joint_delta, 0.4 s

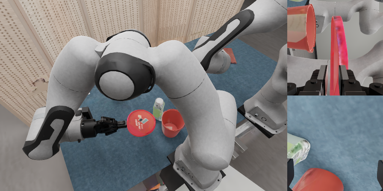R joints 50 5 3 -151 69 158 -28, 258 115 94, -13 42 -90, -51 -81 -30, 85. L joints 35 41 21 -105 -20 54 46, 236 464 184, -39 -92 -4, -1 -4 100, 12. Camera -70 548 793, 51 -32 -80, -53 -85 0

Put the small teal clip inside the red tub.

R521498484486281574561500 L504511496515501491503488
